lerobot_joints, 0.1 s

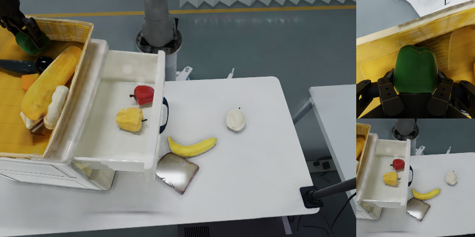R joints -31 -6 -1 -114 0 109 121, 443 -287 380, 0 0 -100, 32 95 0, 60. Camera 909 195 865, -47 -5 -88, -11 99 1
{"j1.pos": -31.5, "j2.pos": -6.1, "j3.pos": -1.5, "j4.pos": -114.5, "j5.pos": 0.0, "j6.pos": 108.6, "j7.pos": 120.6, "grip.pos": 70}

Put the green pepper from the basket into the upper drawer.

{"j1.pos": -31.2, "j2.pos": -5.9, "j3.pos": -1.1, "j4.pos": -104.2, "j5.pos": 0.0, "j6.pos": 98.4, "j7.pos": 120.9, "grip.pos": 24}
